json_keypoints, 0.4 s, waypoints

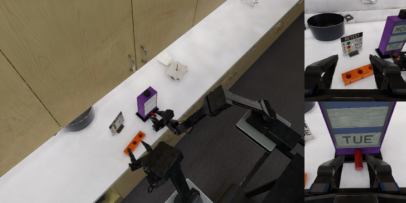R 460 20 49, 93 -1 -37, -2 -100 -1, 42. L 347 258 199, 95 -24 -21, -25 -97 1, 65. Camera 29 487 1264, 35 -37 -86, -71 -70 1
{"right": {"points": [348.9, 21.8, 93.4, 460.7, 51.4, 49.0, 459.7, -10.9, 48.5]}, "left": {"points": [233.8, 287.4, 224.6, 337.0, 217.1, 199.7, 357.9, 299.5, 198.9]}}

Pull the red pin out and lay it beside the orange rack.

{"right": {"points": [350.2, 15.0, 85.0, 461.2, 43.8, 37.9, 460.3, -17.9, 38.7]}, "left": {"points": [233.5, 287.0, 223.9, 337.1, 217.2, 199.6, 357.8, 299.6, 199.5]}}
